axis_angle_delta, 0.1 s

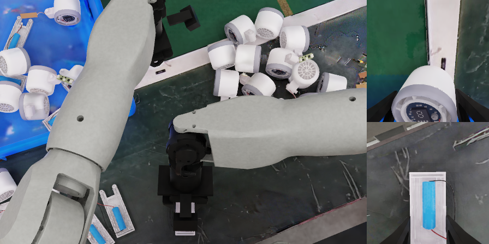R 315 38 39, -37 15 -92, 38 92 0, 39. L 650 -17 68, 0 0 -100, -100 5 0, 64. Camera 179 96 1010, 30 -12 -95, -37 -93 0

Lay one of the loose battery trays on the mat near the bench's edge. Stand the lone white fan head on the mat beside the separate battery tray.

right position: 0.1 -0.7 0.4; rotation: -0.11 0.09 0.99 0.9; gripper: 0.0
left position: 0.1 0.0 1.0; rotation: -0.53 -0.66 0.53 0.3; gripper: 2.4
